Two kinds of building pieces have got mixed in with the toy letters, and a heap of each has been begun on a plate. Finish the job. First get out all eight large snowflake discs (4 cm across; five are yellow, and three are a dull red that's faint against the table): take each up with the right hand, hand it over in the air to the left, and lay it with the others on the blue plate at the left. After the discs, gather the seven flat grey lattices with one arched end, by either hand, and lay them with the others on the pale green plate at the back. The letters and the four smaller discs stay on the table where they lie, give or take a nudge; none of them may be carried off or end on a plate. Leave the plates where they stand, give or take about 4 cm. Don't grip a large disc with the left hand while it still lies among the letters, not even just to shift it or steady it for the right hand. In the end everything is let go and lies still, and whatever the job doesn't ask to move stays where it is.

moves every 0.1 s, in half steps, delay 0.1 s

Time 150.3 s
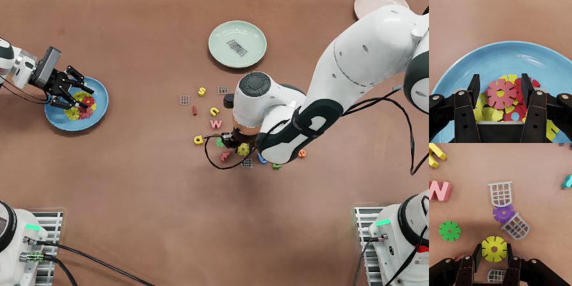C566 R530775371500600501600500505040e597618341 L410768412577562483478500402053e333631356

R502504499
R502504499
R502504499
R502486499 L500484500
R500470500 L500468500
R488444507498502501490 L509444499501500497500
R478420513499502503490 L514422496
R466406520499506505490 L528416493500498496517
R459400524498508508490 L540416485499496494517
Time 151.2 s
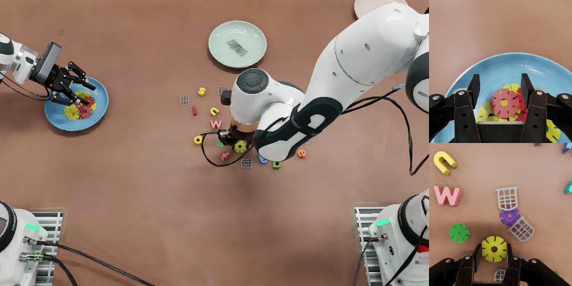C566 R526771373498600502600501504040e597618340 L413762413577560481477500403053e335629355

R452408529496508509490 L554430477498496492517
R450418530496506509490 L563442472497496490500
R445428533494506510490 L567452472497496490500
R440436533494506510490 L569458475498496489500
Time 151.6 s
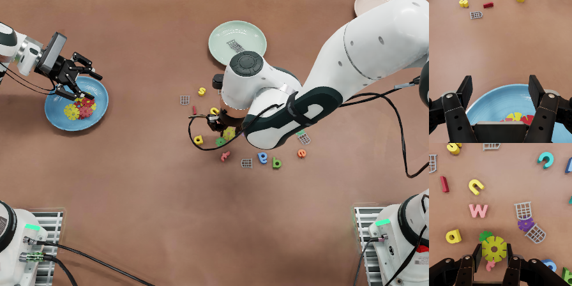C566 R517760379493600504600507498040e600615338 L422753412580557480476500403070e337625353

R438440532494506510490 L570462477498494489500
R433444533493506511490 L572464481498494489500
R428450531494506513490 L574470484498494489500
R424456533492508514490 L575472486498494489500
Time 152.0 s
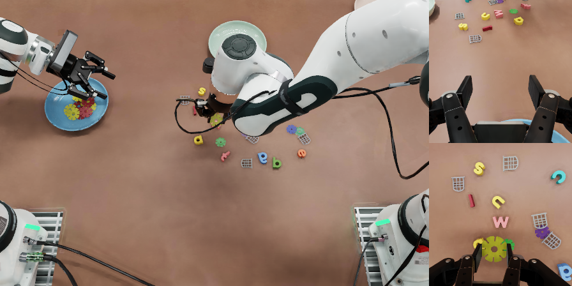C566 R508752385487599506599513494040e599616338 L434747409583552479476499403070e339624353

R422460532491508512490 L579476488498494489500
R420462533491508512490 L584476490497492488500
R417460533491508512490 L588476492499492487500
R415460529491510512490 L588476492498492485500
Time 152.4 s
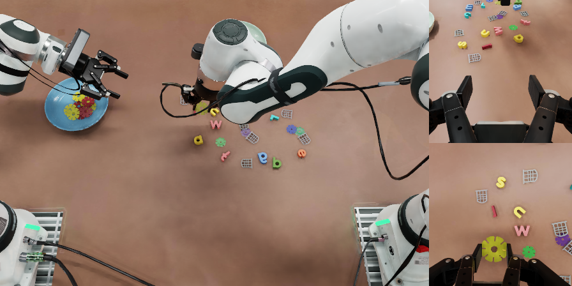C566 R497746392481598507598520491040e597618341 L445742406585548478475499403070e341624354

R414458528491510512490 L588474492498494485500
R413456526491510512490 L586472493498494485500
R415454522491510512490 L583468495498492485500
R422456518491510512490 L575468502498492485500
